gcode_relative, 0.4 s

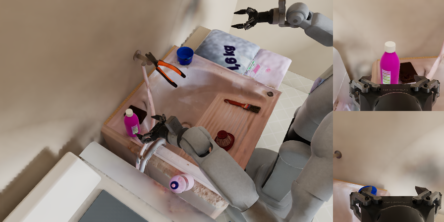R 539 -328 227, 92 28 -28, 30 -95 3, 102. L 601 374 122, 84 -8 -53, -9 -100 1, 102. Camera 248 739 1001, 29 -46 -84, -84 -54 0

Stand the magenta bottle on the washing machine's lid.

T2 G91 G1 X7.0 Y0.5 Z-3.4 A0.2 B-0.1 C0.0 S101.8
